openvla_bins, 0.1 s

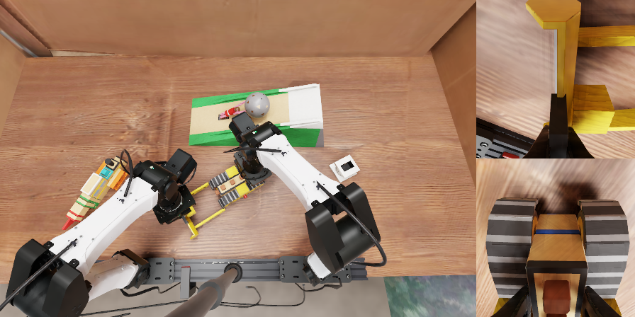R 26 47 799, -14 38 91, 51 82 -27, 31. L -161 159 763, 8 50 87, 84 -50 21, 8. Camera 850, 0 -33 -95

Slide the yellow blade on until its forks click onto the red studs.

128 128 128 128 128 128 0 134 124 129 129 129 129 0
